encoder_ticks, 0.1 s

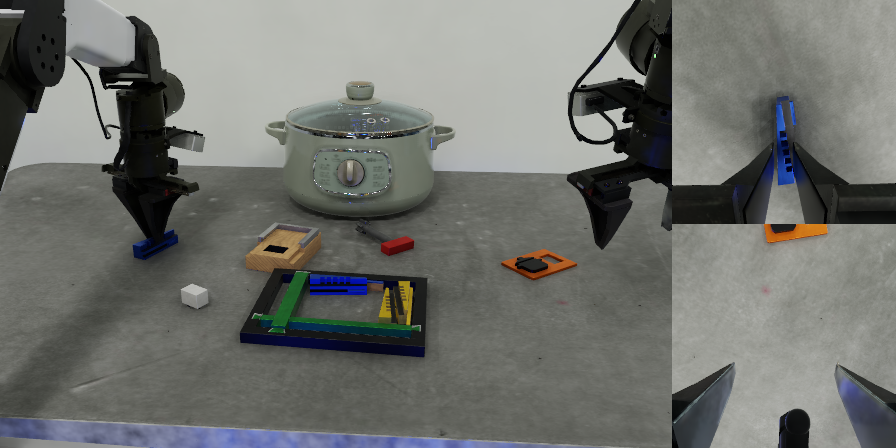R joints 5 81 66 -59 2 -22, 300 -283 120, 25 1 -97, 42 -90 10, 78. L joints -2 134 116 -70 -1 28, 463 286 27, 0 0 -100, -50 -86 0, 14. Camera -338 -46 368, 93 9 -37, 10 -99 0
2107,2969,2800,1381,2066,1802,78,2025,3576,3370,1252,2039,2372,14

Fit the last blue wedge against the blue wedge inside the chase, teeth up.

2107,2969,2800,1381,2066,1802,78,2026,3579,3362,1260,2039,2373,13
